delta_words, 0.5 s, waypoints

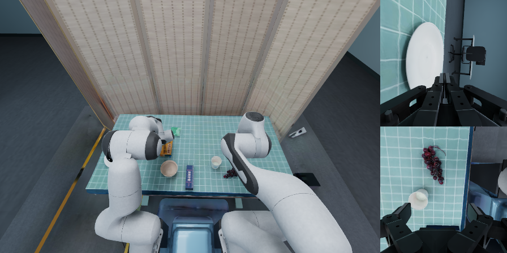R 249 766 397, 0 100 -2, 0 -2 -100, 85. L -425 968 570, -93 33 -14, -33 -94 -5, 1. Camera 1061, 0 78 63, 100 0 0

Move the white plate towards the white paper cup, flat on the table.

L down 4 away 2 ccw 1 close 1
